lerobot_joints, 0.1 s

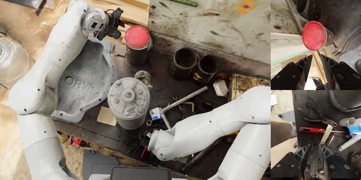R joints 13 -61 -45 -139 122 39 -46, 163 -84 52, 0 1 -100, 96 -29 0, 22. L joints 3 -62 -9 -54 6 -21 -61, 646 114 235, 37 -38 -85, -59 60 -53, 24. Camera 94 14 1060, 32 2 -95, 6 -100 0
{"right_j1.pos": 12.7, "right_j2.pos": -61.4, "right_j3.pos": -45.1, "right_j4.pos": -139.1, "right_j5.pos": 122.0, "right_j6.pos": 38.9, "right_j7.pos": -46.1, "right_grip.pos": 28, "left_j1.pos": 2.8, "left_j2.pos": -61.9, "left_j3.pos": -9.0, "left_j4.pos": -54.0, "left_j5.pos": 6.1, "left_j6.pos": -20.9, "left_j7.pos": -61.4, "left_grip.pos": 31}

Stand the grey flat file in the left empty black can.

{"right_j1.pos": 19.9, "right_j2.pos": -55.7, "right_j3.pos": -49.8, "right_j4.pos": -138.6, "right_j5.pos": 119.8, "right_j6.pos": 35.9, "right_j7.pos": -43.5, "right_grip.pos": 0, "left_j1.pos": 2.8, "left_j2.pos": -61.9, "left_j3.pos": -9.0, "left_j4.pos": -54.0, "left_j5.pos": 6.1, "left_j6.pos": -20.9, "left_j7.pos": -61.4, "left_grip.pos": 33}
